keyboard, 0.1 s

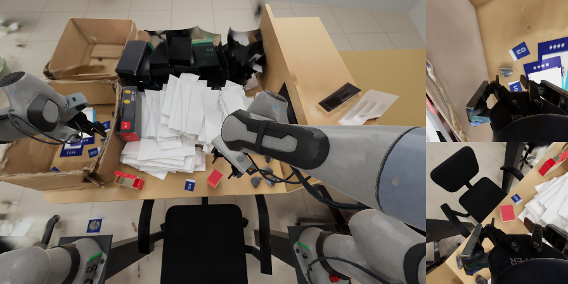R 51 661 169, -36 86 -36, -71 0 71, 80. L -503 720 345, 12 99 -1, -99 12 11, 62. Camera 793, 2 92 40, 100 -3 0

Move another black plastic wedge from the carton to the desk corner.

-
